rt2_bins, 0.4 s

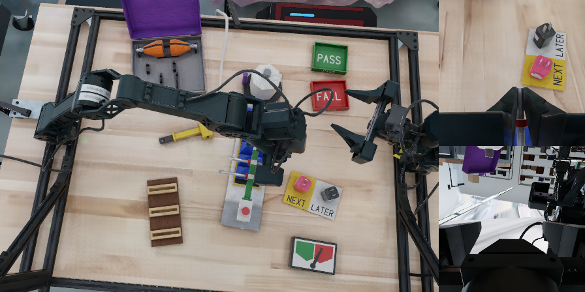R 56 -224 193, 32 95 3, -94 32 -8, 80. L -35 -117 122, -6 -58 -81, -99 10 0, 6. Camera -258 27 964, 26 2 -97, 8 -100 0

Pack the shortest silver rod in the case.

0 128 128 128 128 128 128 0 128 141 181 128 128 128 255
